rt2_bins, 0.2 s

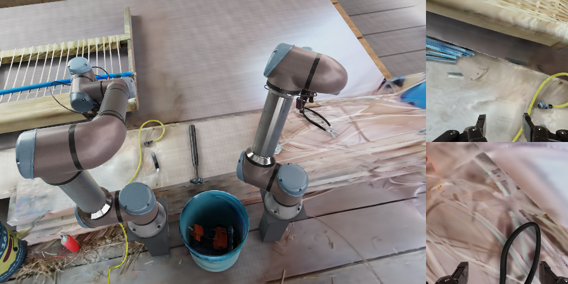R 472 -523 109, -25 -19 -95, 68 -73 -3, 87. L 423 435 250, 0 0 -100, 36 -93 0, 49. Camera -491 78 1363, 55 -7 -83, -13 -99 0

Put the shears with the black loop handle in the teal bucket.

0 124 114 129 126 127 122 1 128 128 128 128 128 128 109
